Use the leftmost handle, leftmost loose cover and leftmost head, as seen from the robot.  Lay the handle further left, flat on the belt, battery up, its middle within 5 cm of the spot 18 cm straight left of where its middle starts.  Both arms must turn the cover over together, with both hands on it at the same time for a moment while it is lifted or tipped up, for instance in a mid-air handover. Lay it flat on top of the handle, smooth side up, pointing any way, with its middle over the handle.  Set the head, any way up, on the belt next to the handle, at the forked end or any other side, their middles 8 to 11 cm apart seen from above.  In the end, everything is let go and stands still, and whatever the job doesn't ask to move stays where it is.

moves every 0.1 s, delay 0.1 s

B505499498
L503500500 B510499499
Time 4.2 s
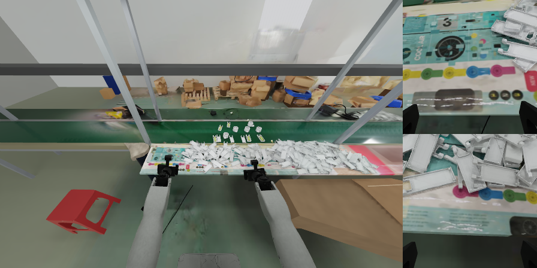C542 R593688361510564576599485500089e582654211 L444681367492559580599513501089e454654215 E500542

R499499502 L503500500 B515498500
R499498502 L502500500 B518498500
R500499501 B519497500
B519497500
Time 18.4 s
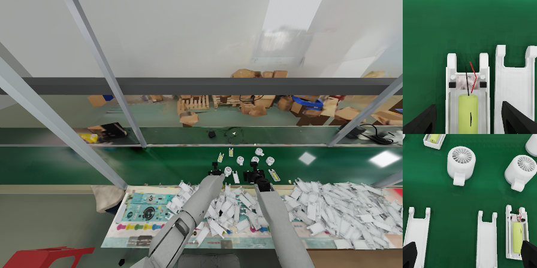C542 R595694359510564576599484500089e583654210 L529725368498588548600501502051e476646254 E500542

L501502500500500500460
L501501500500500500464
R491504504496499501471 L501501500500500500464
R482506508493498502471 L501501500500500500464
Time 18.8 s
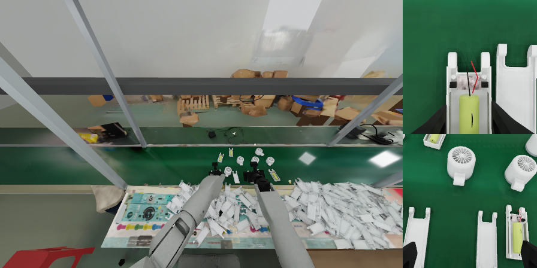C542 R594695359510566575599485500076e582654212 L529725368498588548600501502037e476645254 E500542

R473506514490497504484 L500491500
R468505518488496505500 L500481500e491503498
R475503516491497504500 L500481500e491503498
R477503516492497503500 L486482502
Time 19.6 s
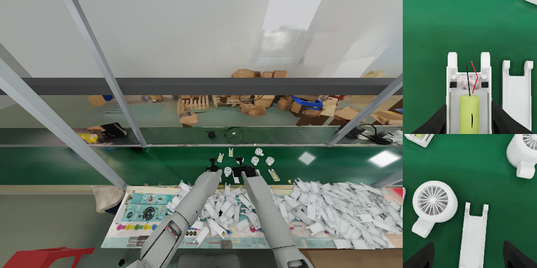C542 R567703367494584554599500512059e583652231 L521713370499587549600501501037e466647252 E500542

R483505512489501500500e563473548 L459500499
R496506510491502498500e549477541 L471501500
R488508508492504498500e520485533 L471501500
R480508508495506498500e492493523 L469501499
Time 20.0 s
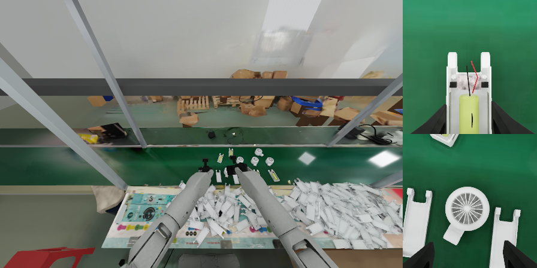C542 R556707367495589545599500510059e588649239 L503715369497587549600502502037e453648248 E500542

R471507509497506500500 L463500499
R472503503498502502500 L468501500
R470506501498502502500 L467504500
R472511502498505500500e482497512 L467505500
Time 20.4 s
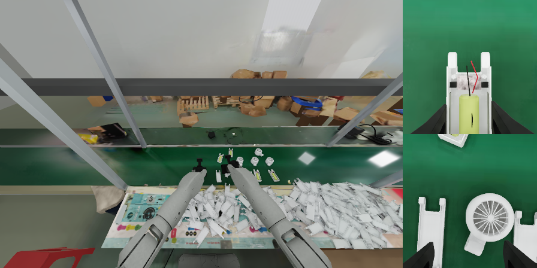C542 R546709370498590543600500505059e582648245 L491715369498587549600501502037e445648247 E500542

R474513502497506500500e483496514 L466506499
R481504505499503501500 L472505499
R491505506 L481511499
R496511504 L491516499e491495505
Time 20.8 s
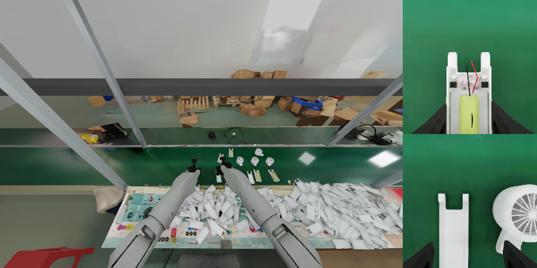C542 R538714370500591541600501499059e577647248 L482718369498587549600501502037e440647247 E500542

R499514501499501499500e505494510 L497516498e493495506
R499511501e507494510 L495511500
R501506504 L490505505
R507503506 L492504505
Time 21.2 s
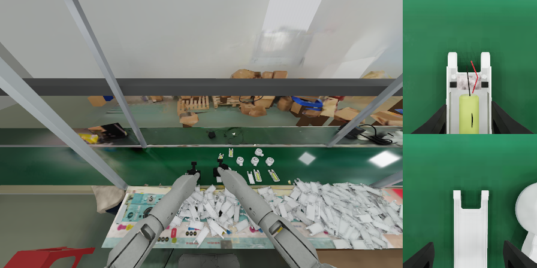C542 R535720369500592539600501499059e576647250 L483724367499588548600500501037e439646247 E500542

R505504504 L496505502
R503505501500501500500 L497505501
R501505501e507495507 L497506501
R500504501e508494508 L497505501
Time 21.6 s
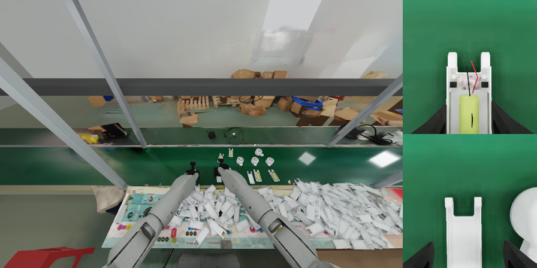C542 R535723369501592540600501497059e577646252 L481727368498588548600501502037e438646249 E500542

R503500503 L498501501e495496504
R509497505 Le495496503
R508498504 L498500500
R506499502 L495500500
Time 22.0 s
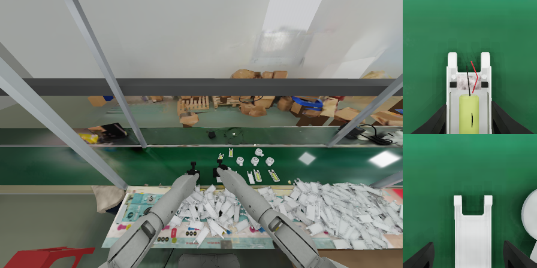C542 R535723370500592540600501498059e578645253 L482727369499587549600501501037e438645250 E500542

R504498502 L495500499
R502498501 L496500499
R500498501 L497500499
hold
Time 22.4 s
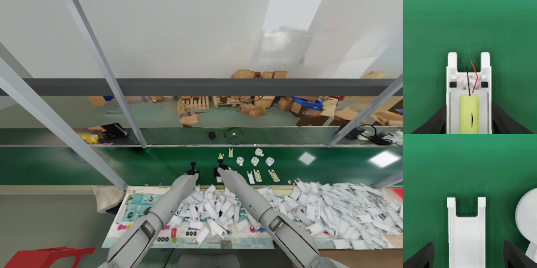C542 R536723370501592540600501497059e578645253 L481727369499587549600501501037e438645250 E500542

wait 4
R499500502 L499499500500500500526
R499501505499499500500 L499499500500500500526
R498506506 L500499500500500500523
R498509507500498500500 L502498500500500500505
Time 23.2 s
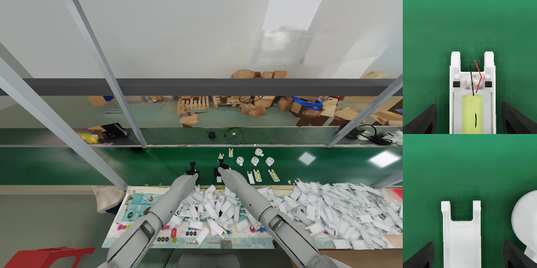C542 R538725372501592539600500497059e578644255 L480728369498587548600501502061e437645250 E500542

R498510503e502493510 L504489500500501498500
R497508500e503495507 L503481501500501496500
R500503501 L503473501500500492500
R501501502 L500473499500500489500
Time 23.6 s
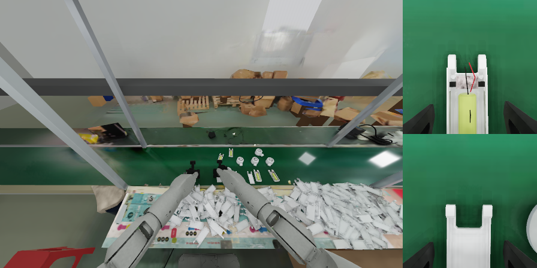C542 R535729372500592539600501500059e578643258 L482721370503587549600496502061e435645249 E500542

R501502501 L502479496500501488500e479496493
R500503499 L503486495499501488500e481495495
R499502500 L502489496500500488500
R499501500 L503490497500500488500
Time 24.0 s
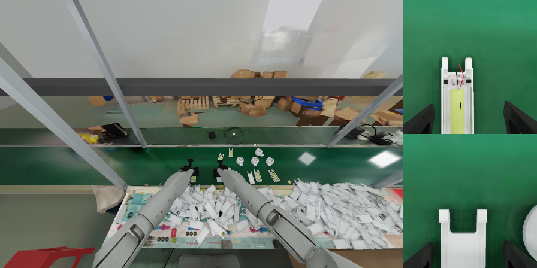C542 R536730372500592539600501499059e578642258 L482715369519586548598478501061e429644247 E500542

R498501500e504496505 L506492496500501487500
R499502499e505495505 L506493496499501488500
R499501500500500501460 L505493496499500488500
R501500500500500500460 L505493497500500487500e488496497
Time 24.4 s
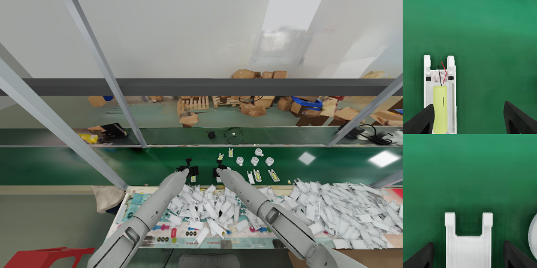C542 R535730373500592540600501499045e578642260 L485711368535581548592460500061e425644245 E500542

R502500499500500500460 L505494496500500487500e488495498
R502501498499500500464 L501495497500500489500
R502501498499500499464 L503494498500500488500
R502500499500500499464 L505494497500500488500
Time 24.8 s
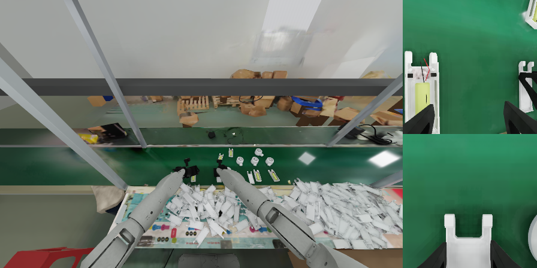C542 R535730373500592540600501499036e579642260 L487708367549573548583444499061e422643243 E500542

R501488498500500504490 L506496495499501488500
R500476499500500508490 L505497495499500488500
R499468501500500513490e528497493 L503496497499500488500
R497469499500500517490e529496493 L503496497499500487500e495497500
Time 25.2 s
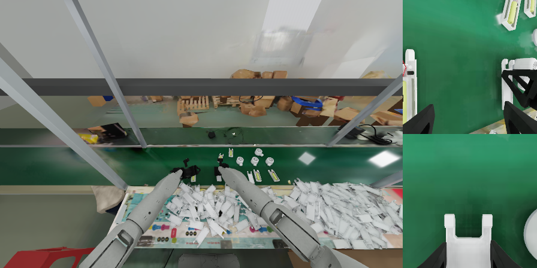C542 R534722374490591540599512498036e584642258 L490706366562563547572430499061e422643242 E500542

R496474499501500518490 L504496496499500487500e495497500
R495480498500500518490 L503496497500500489500
R491486496500500518490 L504495498500500489500
R490488496500500518490 L506493498500500487500
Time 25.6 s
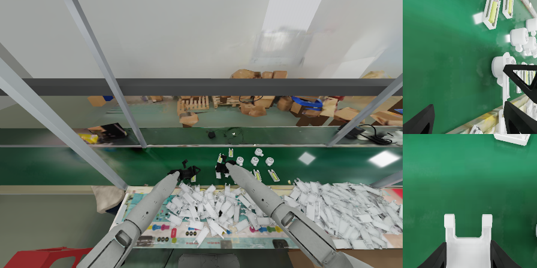C542 R532714374469586541594535499036e591641256 L491705365571553546560420499061e421643242 E500542

R489489496500500518490e513497496 L506494498500500487500
R490489497500500518490e513496498 L507495497499501488500
R493489499500500518490 L508496496499501487500
R493489501500501518490 L507495497499501487500
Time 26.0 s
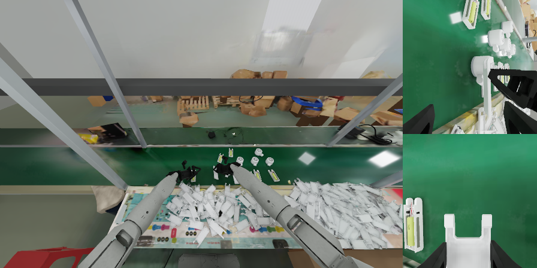C542 R526710372444573540579561499036e596641254 L494703364581537546542409498061e422643242 E500542

R492490500500501518490 L507494498499500488500e502498505
R490492497500500518490 L507494498499500488500e501497505
R490495496500500518490 L507492499500501487500
R490494497500500518490 L505492500500500488500
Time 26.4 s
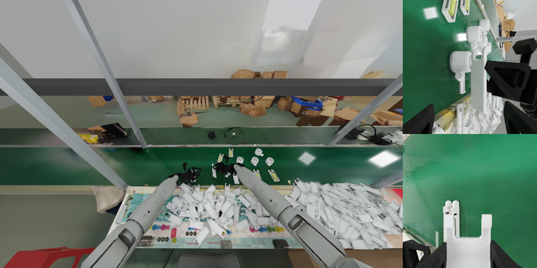C542 R523705372427555540560580500036e596641253 L496701362587522544525403499061e423643243 E500542

R489492498499500519490 L505493500500500488500
R488491499499500519490 L508492498500501487500
R484491498500500519490e492498506 L509492499500501487500
R484490499500500519490e491498507 L509492499499501487500
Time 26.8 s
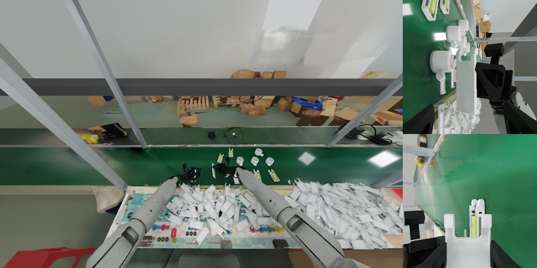C542 R521704371415533541535593499036e594642253 L497699362589506545507400499061e426644245 E500542

R488492500500500515490 L512495500499500492500
R490488504500501513490 L514497501e501497506
R490489503500500510490 L514497500e498496506
R490491501500500508490 L508496502
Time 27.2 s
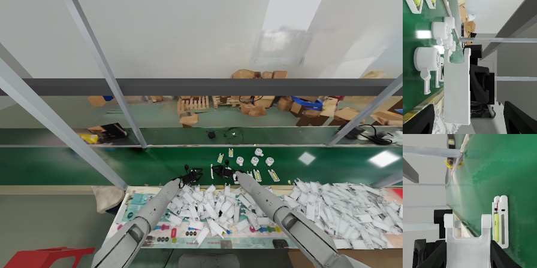C542 R519703370411519541520598498036e591642255 L502699360590500544499400501061e429644246 E500542

R490491501500500509490 L503494505
R490491500500499512490e491496510 L506495504
R489492501500499512490e489495512 L508496502
R491492503501500508490 L507496502
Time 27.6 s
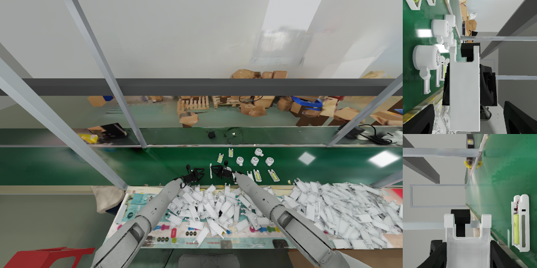C542 R516701369409505541504600498036e588641257 L504699361590501544501400501061e429644247 E500542

R493491504501500504490 L505496501
R495494502 L503496501e498496504
R496494502 L502497501e497496504
R496495501 L501496502
